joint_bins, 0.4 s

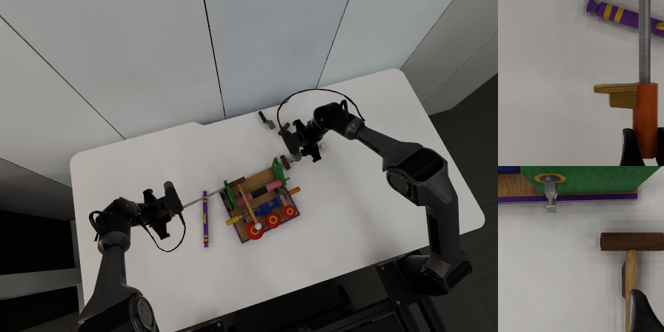R joints 8 141 -105 14 58 -89, 451 -141 78, 1 26 -97, 99 10 4, 32. L joints 2 118 -72 -18 50 103, 381 308 100, 7 -26 -96, -99 -11 -5, 15. Camera 197 119 916, 29 -10 -95, -33 -94 0

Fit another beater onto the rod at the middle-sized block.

127 131 130 124 127 129 80 128 128 128 128 128 128 0
